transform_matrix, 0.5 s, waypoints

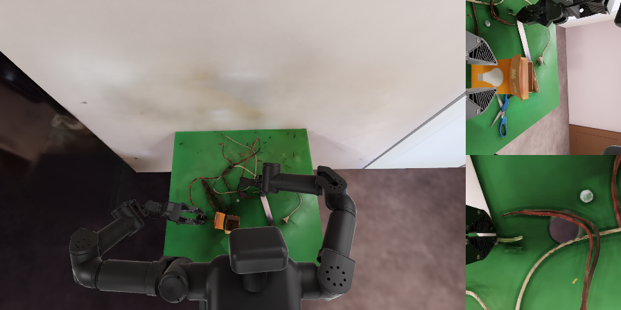R 405 -86 19, 0 1 -100, 100 -7 0, 4. L 236 207 182, -11 -91 -41, -99 12 0, 30. Camera 49 49 1361, 39 2 -92, 1 -100 -1
right matrix: 0.065 0.998 -0.001 0.405 0.998 -0.065 0.013 -0.086 0.013 -0.001 -1.000 0.019; gripper: 0.004
left matrix: -0.052 -0.992 -0.111 0.236 -0.406 0.123 -0.905 0.207 0.912 -0.002 -0.410 0.182; gripper: 0.030

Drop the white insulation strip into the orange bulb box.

right matrix: 0.065 0.998 -0.002 0.404 0.998 -0.065 0.013 -0.086 0.013 -0.003 -1.000 0.023; gripper: 0.001
